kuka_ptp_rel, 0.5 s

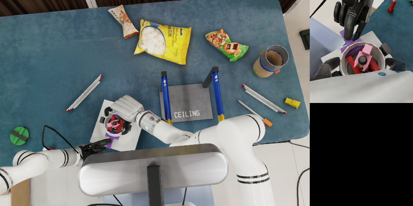R joints 99 -82 1 -99 -18 44 -12, 358 119 156, -39 51 -77, 81 59 -1, 84, tips -2 81 136, -11 155 146, -18 69 92, -34 75 80, -50 77 69. L joints -41 -57 -26 -104 -123 28 69, 302 146 135, 46 -89 -5, -2 5 -100, 15, tips -2 100 114, 16 117 144, 21 69 88, 37 74 78, 53 78 69. Camera 199 -6 1119, 22 -3 -97, -11 -99 0

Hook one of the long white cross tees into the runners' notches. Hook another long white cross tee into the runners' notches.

R: PTP_REL {A1 -0.19, A2 -0.37, A3 0.06, A4 0.16, A5 -0.25, A6 0.31, A7 0.03}
R: GRIP(95.8)
R: SET_thumb({thumb_x -0.2, thumb_y -2.8, thumb_z 1.5})
R: SET_index({index_x 0.3, index_y 2.2, index_z -0.5})
L: PTP_REL {A1 0.49, A2 0.28, A3 -0.25, A4 -0.15, A5 -0.19, A6 0.20, A7 0.49}
L: GRIP(27.7)
L: SET_thumb({thumb_x 0.6, thumb_y -1.5, thumb_z 3.0})
L: SET_index({index_x 0.1, index_y 2.8, index_z 0.8})
